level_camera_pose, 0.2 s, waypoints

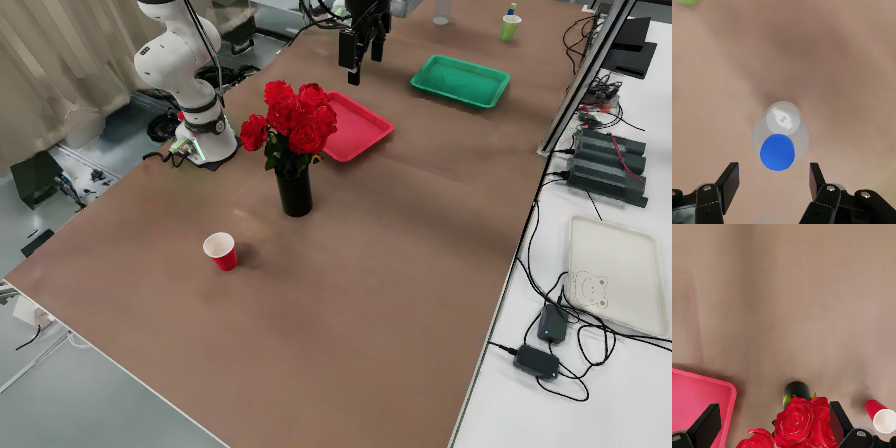R 46 385 644, 1 100 -1, -50 0 -87, 88. L 487 601 1864, 1 100 0, -95 1 -31, 62. Camera 856, -2 80 60, 100 2 0
R512596411501600499450500413088 L622650716501600500405501469062

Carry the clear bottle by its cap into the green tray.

L622658716500600500405500468062
